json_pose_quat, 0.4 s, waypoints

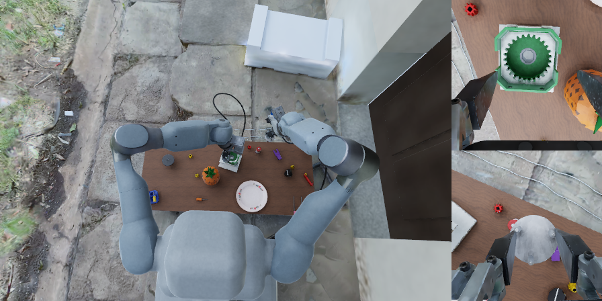R 542 -244 370, 23 12 -97, 44 -90 0, 39. L 445 -46 326, 0 -14 -99, -97 23 -3, 76. Camera 70 -38 1529, 31 1 -95, 3 -100 0
{"right": {"position": [0.542, -0.244, 0.370], "rotation": [0.030, -0.966, -0.223, -0.129], "gripper": 0.039}, "left": {"position": [0.445, -0.046, 0.326], "rotation": [0.045, 0.616, -0.784, 0.055], "gripper": 0.076}}

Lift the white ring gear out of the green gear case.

{"right": {"position": [0.542, -0.244, 0.369], "gripper": 0.032}, "left": {"position": [0.454, -0.051, 0.324], "rotation": [0.010, 0.603, -0.798, 0.013]}}
